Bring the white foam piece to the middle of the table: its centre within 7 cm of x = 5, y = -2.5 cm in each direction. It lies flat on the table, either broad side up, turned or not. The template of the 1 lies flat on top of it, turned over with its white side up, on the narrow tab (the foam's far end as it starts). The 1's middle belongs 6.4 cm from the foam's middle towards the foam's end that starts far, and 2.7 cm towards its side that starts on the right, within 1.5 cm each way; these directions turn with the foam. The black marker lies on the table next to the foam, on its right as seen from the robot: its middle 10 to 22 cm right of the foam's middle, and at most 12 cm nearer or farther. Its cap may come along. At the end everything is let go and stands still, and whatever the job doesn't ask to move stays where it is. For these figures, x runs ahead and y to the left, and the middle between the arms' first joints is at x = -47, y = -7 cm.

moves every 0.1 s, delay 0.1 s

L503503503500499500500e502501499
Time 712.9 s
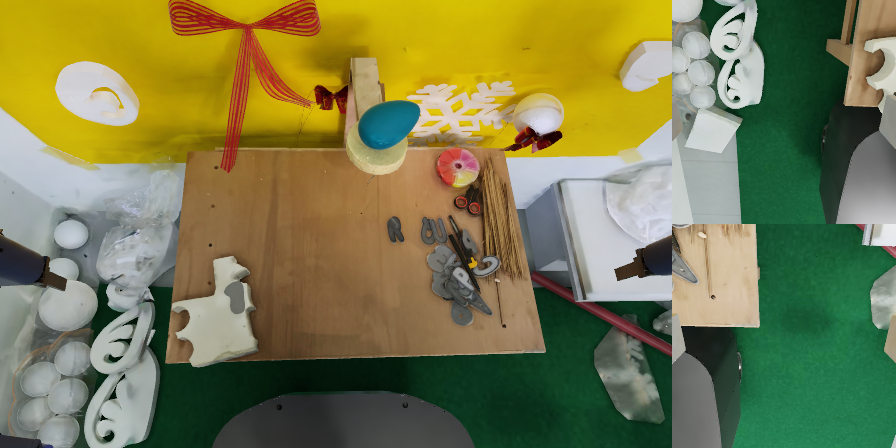C568 R627656290500600502600500504090e637642232 L389658285500600500600500505089e386643227

R501500498 L511515509501496501500e505503495
R501500498 L524529517503494503500e511506490
L536541523504492505500e517508486
L546549525505491505500e521508484
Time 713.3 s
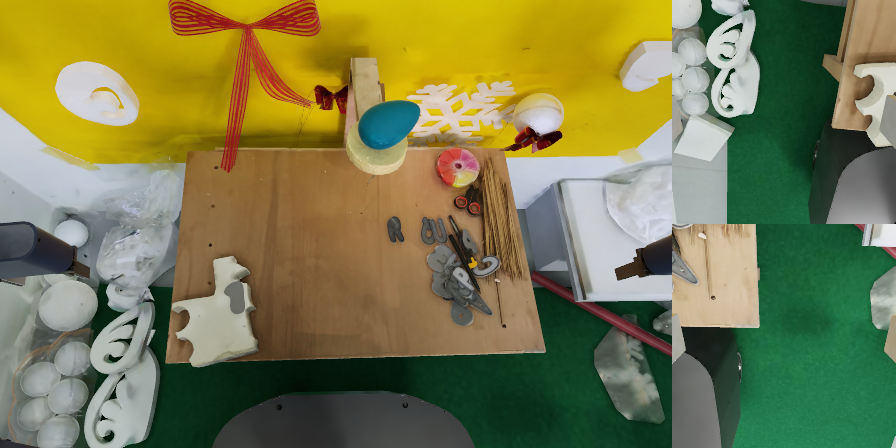C568 R627656290500600502600500504090e637642232 L399667293495600505599504516089e391645225

L555554525508491505500e524509481
L562556522510493505500e526509478
L567555516512495504500e527508476
L569550511513497502500e526507476
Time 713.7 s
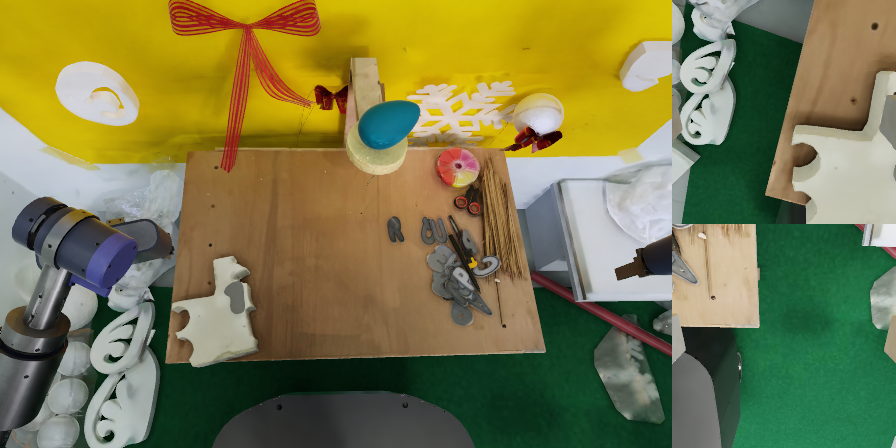C568 R627656290500600502600500504090e637642232 L425688304487597520595507529089e401648218

L568543505512500500500e524505478
L561534500510501498500e520503481
L548525497507502498500e515502485
L528516496504502499500e509501491
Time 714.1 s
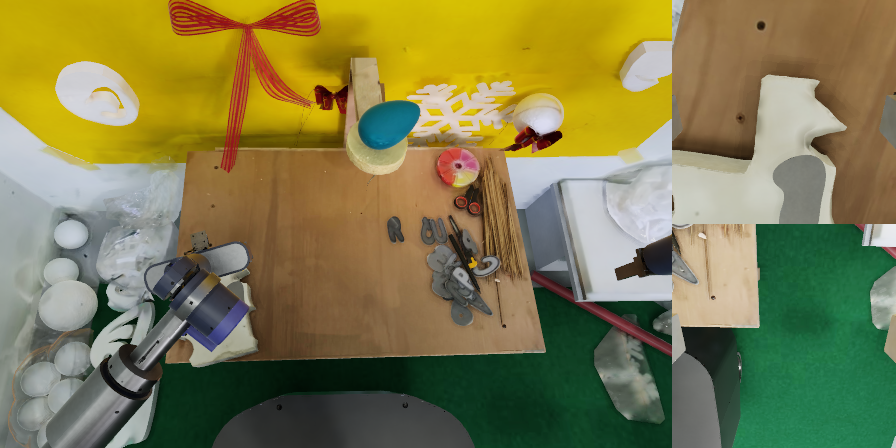C568 R627656290500600502600500504090e637642232 L451701307489593535595500530089e410650211

L510509496e503501495
L500505497
L498504498
L498504498
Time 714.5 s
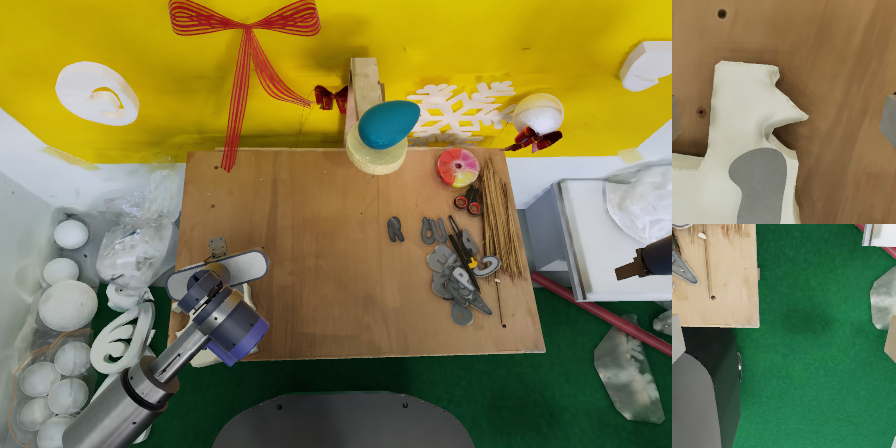C568 R627656290500600502600500504090e637642232 L454702307490592537596499529089e412650209

L498505497
L498505497
L498503498
hold
hold
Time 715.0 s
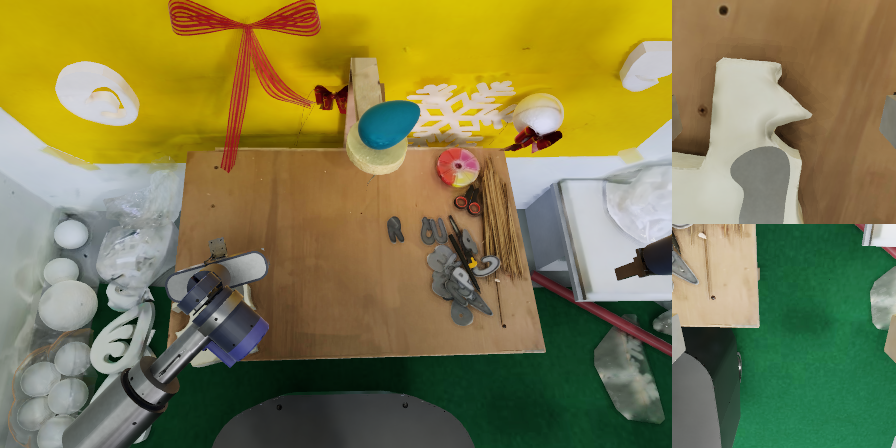C568 R627656290500600502600500504090e637642232 L454703306490592537596499529089e411650209

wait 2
L498504500
L496508499
L494512498
L493513498e486500502
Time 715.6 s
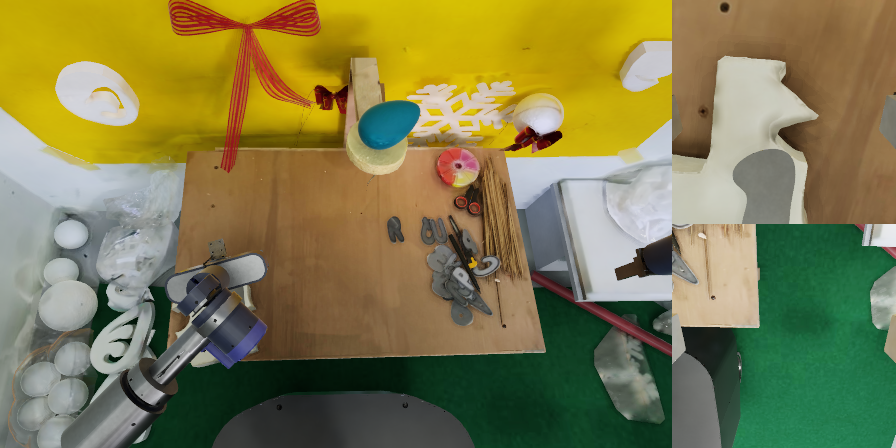C568 R627656290500600502600500504090e637642232 L452706306490592537596499529089e410650208

L496509498e487499505
L496509499
L496512500
L497509499
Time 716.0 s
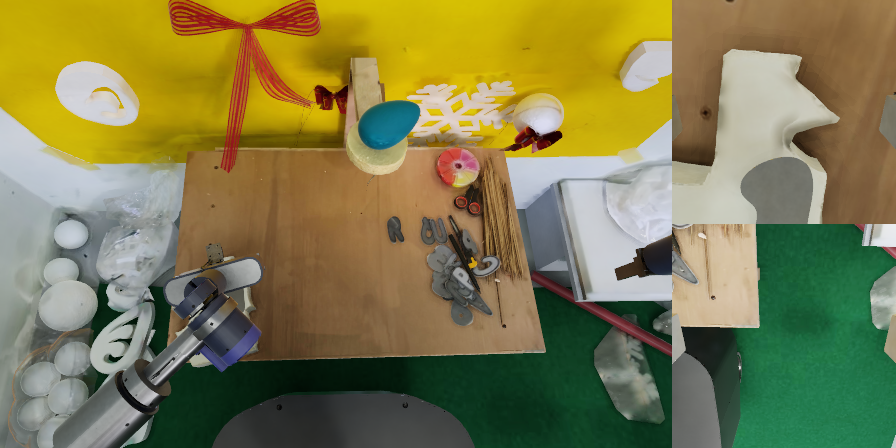C568 R627656290500600502600500504090e637642232 L450711306490592537596499529089e406650208

L499509500
L499513501e495499505
L499509501e494499506
L499509501
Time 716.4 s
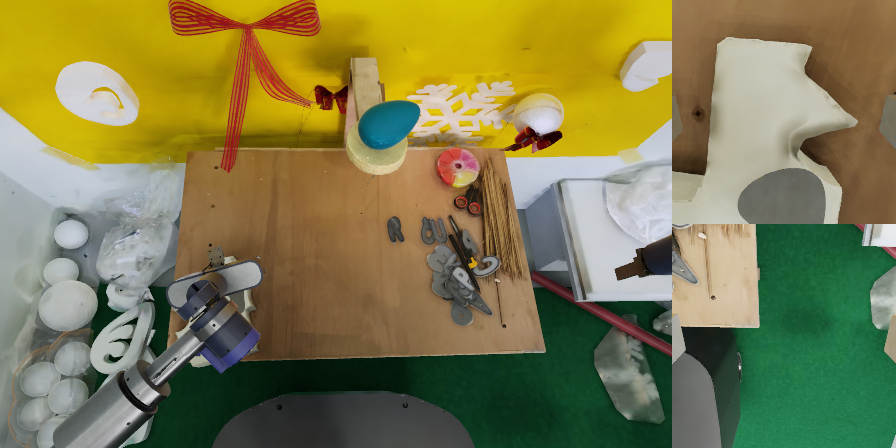C568 R627656290500600502600500504090e637642232 L449715305489593536596500529089e404650208

L499512502
L499508501
L500506500500499500495
L500507501500499500495
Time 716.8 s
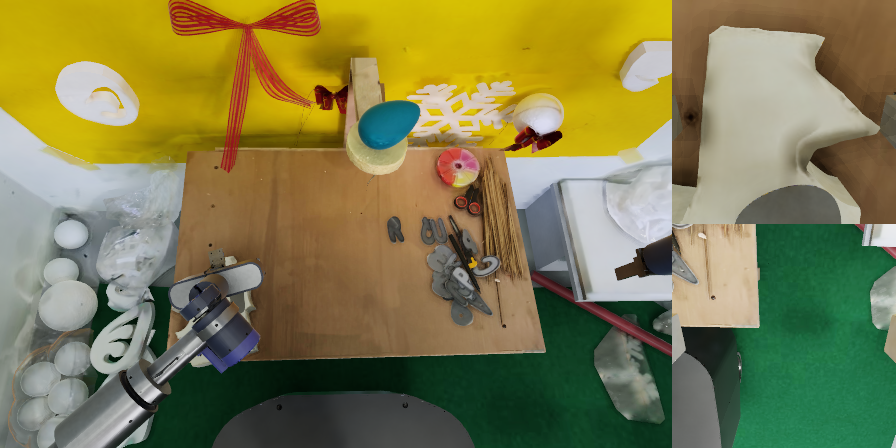C568 R627656290500600502600500504090e637642232 L449719306489593536596500530087e404650209

L500504501500500500495
L500501500500500500495
L500500500500500500495
L500500500500500500495e497499504
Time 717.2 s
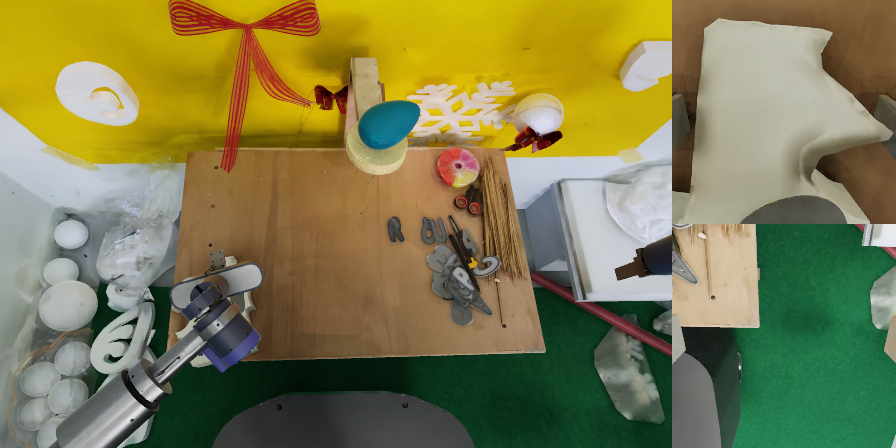C568 R627656290500600502600500504090e637642232 L449720306489593536596500530081e404650209

L500500500500500500495
L499500500500500500495
L501500500500500500495
L501500500500500500495
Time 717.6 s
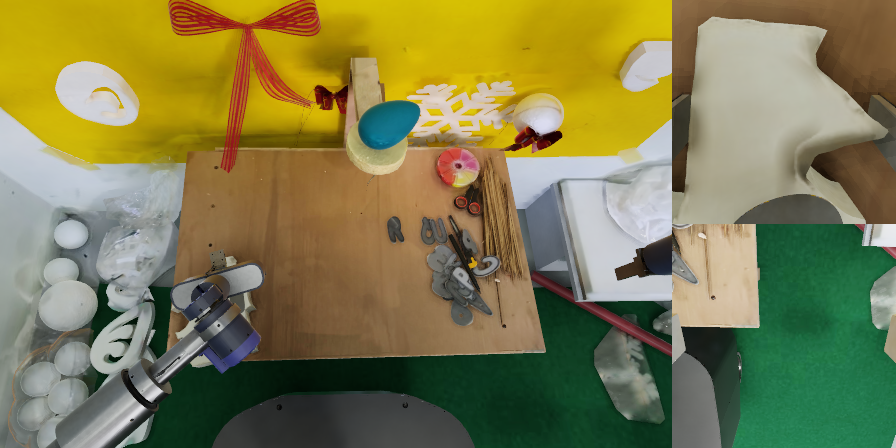C568 R627656290500600502600500504090e637642232 L449720306489593536596500530075e403650209

L500500500500500500495
L500500500500500500495
L500500500500500500495
L500500500500500500495
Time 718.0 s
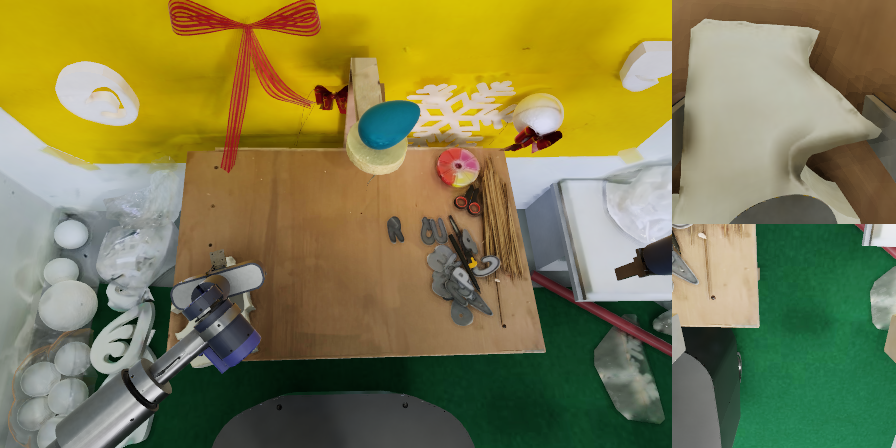C568 R627656290500600502600500504090e637642232 L449720306489593536596500529071e403650209

L500500500500500500495
L500495499500500500507
L501490499
L504483494
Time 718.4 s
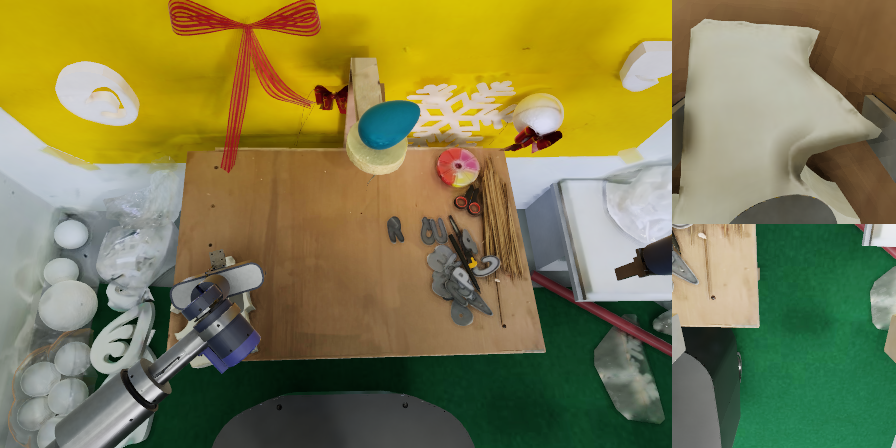C568 R627656290500600502600500504090e637642232 L449718305489593536595500530071e403650209

L507477490
L506481491
L504488494
L502495497
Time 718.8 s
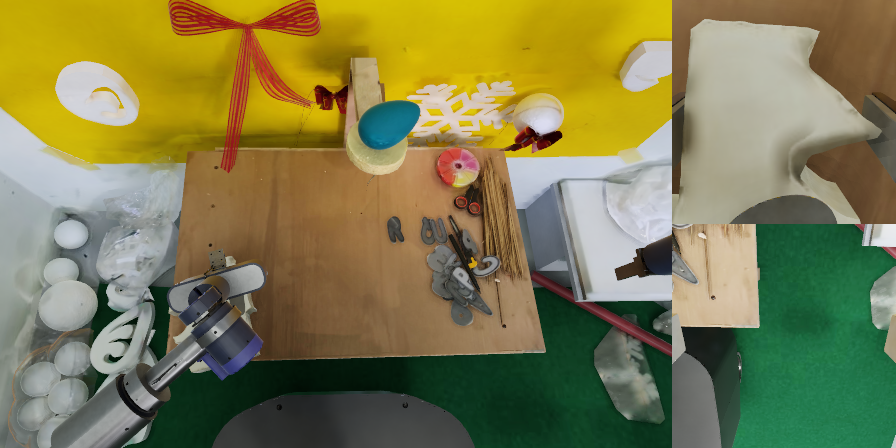C568 R627656290500600502600500504090e637642232 L452710303489592536595499530071e404650209

hold
Le497499504
Le497499504
hold
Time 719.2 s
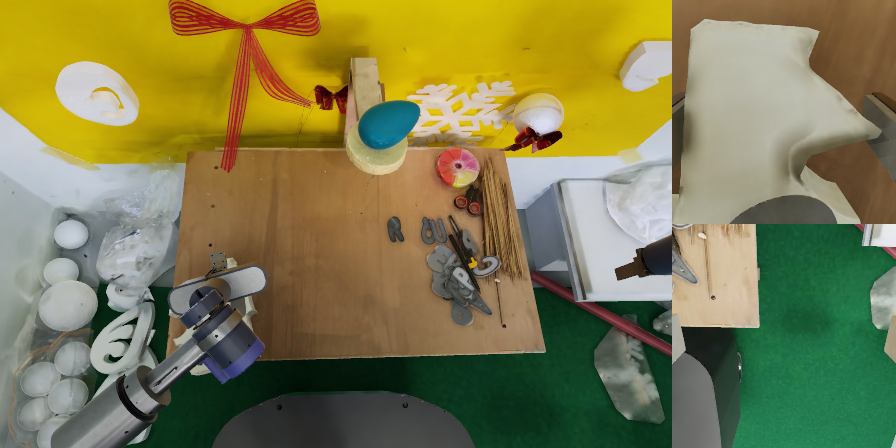C568 R627656290500600502600500504090e637642232 L452710302489593536596500529071e404650209

hold
hold
L501500500499501500500e499500502
L505501500499504500500e500499503
L511502500498508500500e501499504
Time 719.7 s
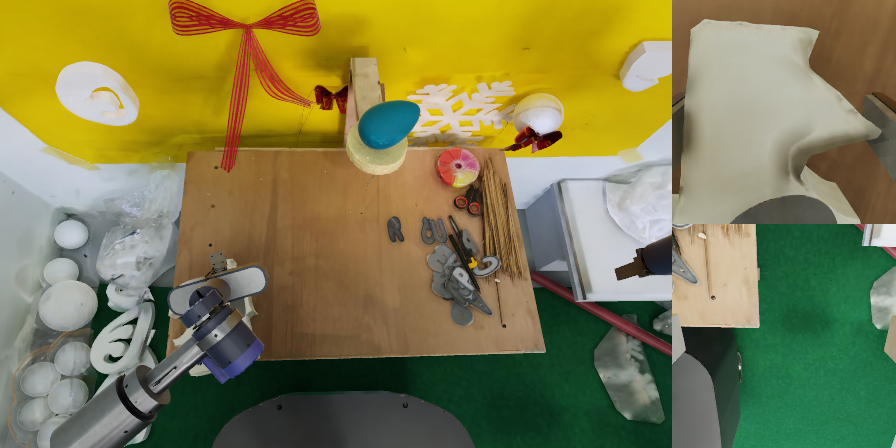C568 R627656290500600502600500504090e637642232 L453710302490593536596500527071e404650209

L517504499497513501500e502498507
L521505499497516501500e503498508
L525505499497519500500e503498509
L529505498496522500500e504497511
